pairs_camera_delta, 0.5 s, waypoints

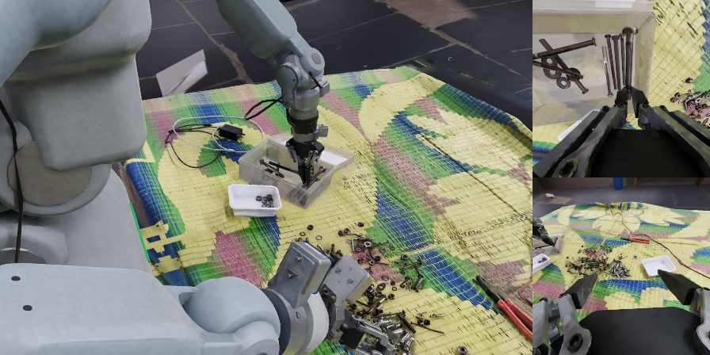R 144 190 717, 61 16 77, 65 46 -61, 101. L 99 12 1265, 8 84 54, 82 25 -51, 9. Camera 809, 0 -81 -59

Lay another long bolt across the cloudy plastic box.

L: position x=+3 y=+9 z=+5 rotation rx=-0.3 ry=-0.6 rz=-1.0 grip=-9
